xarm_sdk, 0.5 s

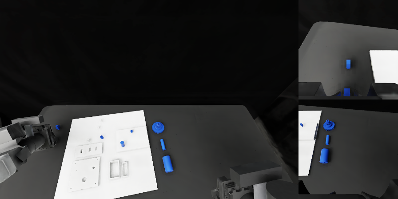R 254 -201 165, 68 11 -72, 15 -99 -1, 49. L 484 455 18, 76 11 -65, 15 -99 1, 27. Camera 217 17 621, 65 -3 -76, -2 -100 2
right.set_servo_cartesian([254.2, -201.4, 164.8, -179.6, -43.8, 8.4])
right.set_gripper_position(566)
left.set_servo_cartesian([484.0, 455.4, 18.4, 179.3, -49.7, 9.3])
left.set_gripper_position(312)

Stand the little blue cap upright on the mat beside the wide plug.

right.set_gripper_position(564)
left.set_servo_cartesian([451.2, 449.3, 64.4, 179.5, -50.1, 9.2])
left.set_gripper_position(313)
